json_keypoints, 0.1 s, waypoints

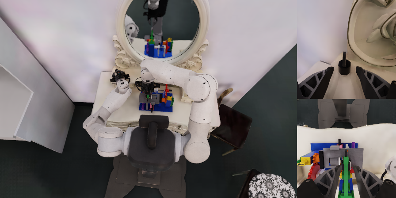R 374 41 259, 0 0 -100, 1 100 0, 26. L 621 298 110, 85 35 -39, 38 -92 1, 44. Camera -199 12 1242, 47 2 -88, 6 -100 1
{"right": {"points": [373.9, 40.6, 378.8, 373.4, 18.1, 258.7, 373.9, 64.1, 258.9]}, "left": {"points": [518.1, 256.2, 156.9, 632.7, 268.4, 110.7, 608.3, 327.7, 110.2]}}

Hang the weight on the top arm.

{"right": {"points": [372.2, 41.5, 378.0, 373.1, 18.2, 258.0, 373.5, 64.7, 257.9]}, "left": {"points": [524.0, 258.0, 154.9, 638.4, 271.4, 108.5, 613.6, 330.4, 108.5]}}
